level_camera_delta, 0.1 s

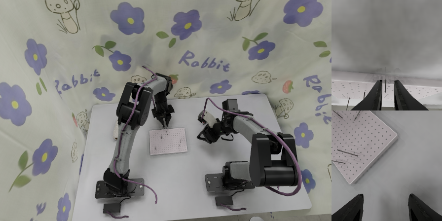R 159 825 370, -57 81 14, 60 29 74, 46. L -14 871 443, 13 88 -46, 96 0 28, 12. Camera 898, -1 86 52, 100 1 0

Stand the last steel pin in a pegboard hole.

R500500500500500500501 L498509498500500500500
